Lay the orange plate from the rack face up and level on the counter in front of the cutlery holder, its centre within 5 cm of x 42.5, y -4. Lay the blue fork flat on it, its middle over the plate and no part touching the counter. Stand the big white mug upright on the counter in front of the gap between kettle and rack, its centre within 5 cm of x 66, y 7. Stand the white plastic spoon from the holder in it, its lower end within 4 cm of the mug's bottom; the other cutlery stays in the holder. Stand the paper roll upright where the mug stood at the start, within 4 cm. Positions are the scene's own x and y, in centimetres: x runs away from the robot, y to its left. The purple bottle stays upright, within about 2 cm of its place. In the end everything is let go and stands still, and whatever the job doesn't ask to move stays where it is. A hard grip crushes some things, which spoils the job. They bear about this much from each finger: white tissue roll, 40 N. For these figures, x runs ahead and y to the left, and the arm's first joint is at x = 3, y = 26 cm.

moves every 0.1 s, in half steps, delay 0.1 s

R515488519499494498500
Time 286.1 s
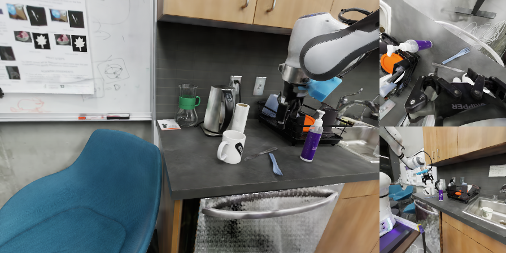C523 R592562417516597520429525435089e637459304

R530478538501488497500
R546464558499482496494
R558456572500478493494
R561452580501476490495
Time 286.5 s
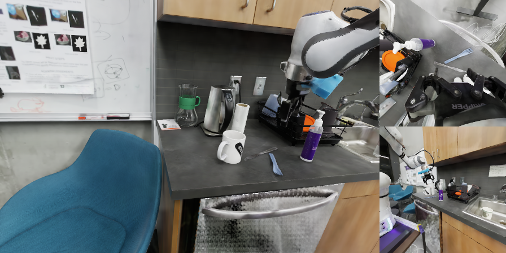C523 R597559421515597521433525430082e637459304

R562452581499474488500
R561452580499474488500
R561452580497474488500
R562454579497474488492
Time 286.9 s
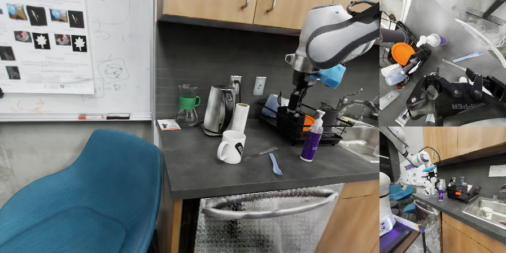C523 R605552432514596525443528423082e638459307

R564454577496474486492
R564454577496474486494
R567460578496474486500
R570466578496472486500
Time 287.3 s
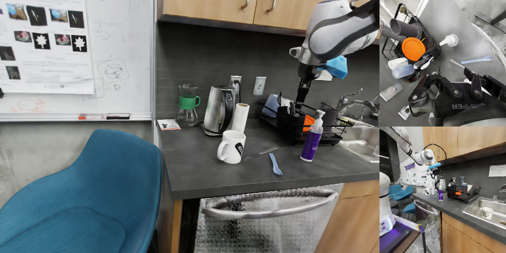C523 R613547441515595527453531417073e637459311

R571472577496472486500
R573482576495470489491
R573492576495470489491
R571498577496470491493
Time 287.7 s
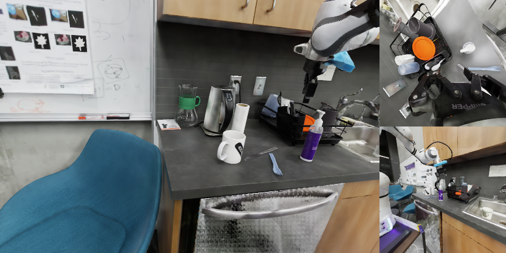C523 R625543452518594528469532411064e636460318

R570508578497468492495
R567516578499468491495
R569522577500468493495
R567528575500468493495
